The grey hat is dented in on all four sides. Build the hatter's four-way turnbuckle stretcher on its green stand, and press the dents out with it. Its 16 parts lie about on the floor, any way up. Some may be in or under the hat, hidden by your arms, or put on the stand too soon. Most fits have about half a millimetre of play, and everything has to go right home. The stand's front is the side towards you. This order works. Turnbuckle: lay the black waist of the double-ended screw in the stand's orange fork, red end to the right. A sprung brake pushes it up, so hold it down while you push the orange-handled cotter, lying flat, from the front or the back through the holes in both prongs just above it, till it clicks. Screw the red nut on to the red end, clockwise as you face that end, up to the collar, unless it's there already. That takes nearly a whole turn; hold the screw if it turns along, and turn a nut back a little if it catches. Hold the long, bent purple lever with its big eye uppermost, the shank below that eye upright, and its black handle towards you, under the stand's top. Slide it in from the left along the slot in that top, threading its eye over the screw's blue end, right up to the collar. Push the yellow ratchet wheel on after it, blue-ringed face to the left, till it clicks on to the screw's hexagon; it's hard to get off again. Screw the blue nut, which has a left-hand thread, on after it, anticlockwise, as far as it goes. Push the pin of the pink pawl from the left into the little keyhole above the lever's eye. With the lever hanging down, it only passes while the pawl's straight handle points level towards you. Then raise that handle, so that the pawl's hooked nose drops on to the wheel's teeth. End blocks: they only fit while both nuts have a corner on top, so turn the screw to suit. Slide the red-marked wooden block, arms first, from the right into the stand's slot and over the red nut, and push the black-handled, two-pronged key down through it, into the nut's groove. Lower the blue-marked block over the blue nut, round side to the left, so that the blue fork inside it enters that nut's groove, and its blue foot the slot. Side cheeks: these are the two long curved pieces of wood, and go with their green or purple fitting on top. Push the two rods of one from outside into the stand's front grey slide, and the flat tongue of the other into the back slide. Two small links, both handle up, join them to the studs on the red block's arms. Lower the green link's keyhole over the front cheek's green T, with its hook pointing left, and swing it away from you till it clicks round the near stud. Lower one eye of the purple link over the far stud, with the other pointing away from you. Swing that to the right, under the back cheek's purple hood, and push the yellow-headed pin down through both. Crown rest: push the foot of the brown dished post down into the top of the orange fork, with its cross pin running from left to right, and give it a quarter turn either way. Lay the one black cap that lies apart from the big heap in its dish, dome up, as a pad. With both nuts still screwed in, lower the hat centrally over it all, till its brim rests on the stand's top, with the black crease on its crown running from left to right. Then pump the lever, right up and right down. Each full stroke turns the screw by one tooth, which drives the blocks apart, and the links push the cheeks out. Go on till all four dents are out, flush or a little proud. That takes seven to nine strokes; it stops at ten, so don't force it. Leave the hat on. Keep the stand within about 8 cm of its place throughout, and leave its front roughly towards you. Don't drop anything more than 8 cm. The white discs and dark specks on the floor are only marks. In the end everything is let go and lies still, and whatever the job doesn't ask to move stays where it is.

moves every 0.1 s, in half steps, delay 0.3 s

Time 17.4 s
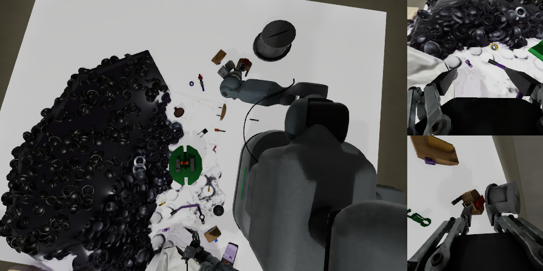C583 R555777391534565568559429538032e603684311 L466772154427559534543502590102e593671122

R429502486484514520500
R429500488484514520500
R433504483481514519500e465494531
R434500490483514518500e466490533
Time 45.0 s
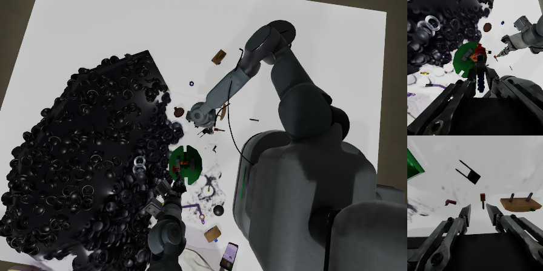C583 R515782296524597491522504597037e556659349 L473718235502587549569464562018e476599124

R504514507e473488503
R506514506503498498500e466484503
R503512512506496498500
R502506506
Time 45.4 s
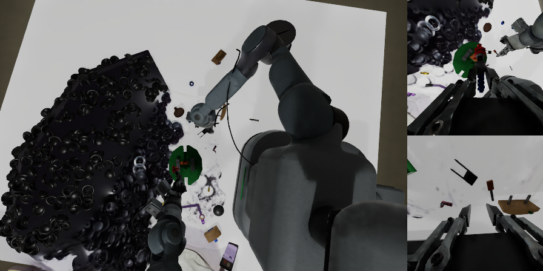C583 R515785297524597493521502598037e553659349 L473718235502587549569464562018e476599124

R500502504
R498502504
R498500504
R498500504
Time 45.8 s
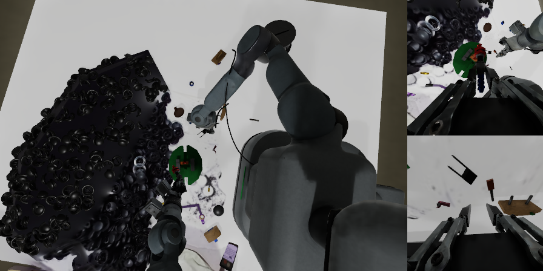C583 R516787297525597495519500598037e549657350 L473718235502587549569464562018e476599124

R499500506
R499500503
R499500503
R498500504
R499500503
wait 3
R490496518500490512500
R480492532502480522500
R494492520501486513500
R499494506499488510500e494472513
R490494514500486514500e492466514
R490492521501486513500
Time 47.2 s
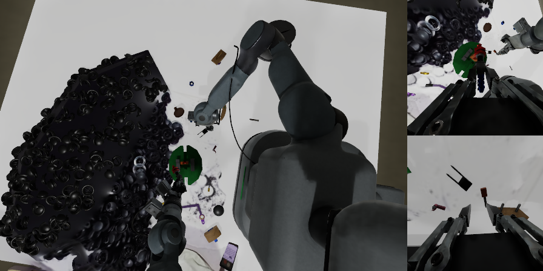C583 R513786302516599499511500599037e551654352 L473718235502587549569464562018e476599124

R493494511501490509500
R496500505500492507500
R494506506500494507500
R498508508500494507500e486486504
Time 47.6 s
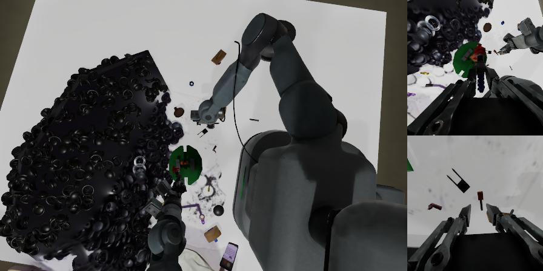C583 R511785305508600500502500600037e551649354 L473718235502587549569464562018e476599124

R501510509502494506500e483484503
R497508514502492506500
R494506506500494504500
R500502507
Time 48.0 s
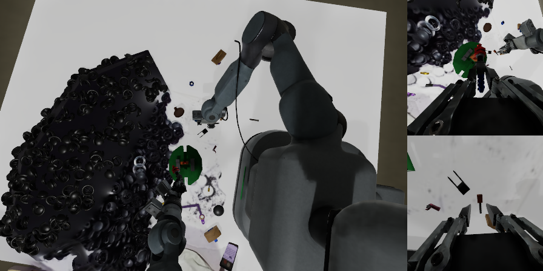C583 R510786306502600500497500600037e551647355 L473718235502587549569464562018e476599124

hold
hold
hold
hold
